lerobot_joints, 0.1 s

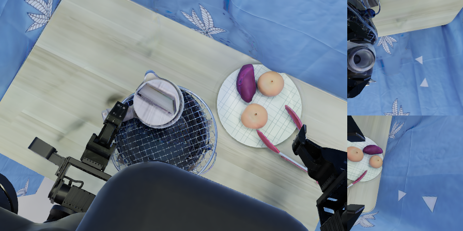R joints 28 -11 -11 -160 -28 79 -7, 352 -224 311, 78 13 -61, 15 -99 -2, 107. L joints 66 8 -14 -129 78 -19 -14, 230 194 241, 98 -1 -18, 17 -17 97, 61. Camera 157 32 965, 15 7 -99, 40 -92 0
{"right_j1.pos": 27.9, "right_j2.pos": -11.3, "right_j3.pos": -11.1, "right_j4.pos": -160.1, "right_j5.pos": -28.1, "right_j6.pos": 79.4, "right_j7.pos": -6.9, "right_grip.pos": 100, "left_j1.pos": 66.2, "left_j2.pos": 8.4, "left_j3.pos": -13.9, "left_j4.pos": -128.7, "left_j5.pos": 77.9, "left_j6.pos": -18.8, "left_j7.pos": -14.4, "left_grip.pos": 57}

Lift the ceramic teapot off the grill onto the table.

{"right_j1.pos": 27.9, "right_j2.pos": -11.3, "right_j3.pos": -11.1, "right_j4.pos": -160.1, "right_j5.pos": -28.1, "right_j6.pos": 79.4, "right_j7.pos": -6.9, "right_grip.pos": 100, "left_j1.pos": 64.6, "left_j2.pos": 8.8, "left_j3.pos": -14.6, "left_j4.pos": -128.2, "left_j5.pos": 78.2, "left_j6.pos": -19.1, "left_j7.pos": -13.5, "left_grip.pos": 19}
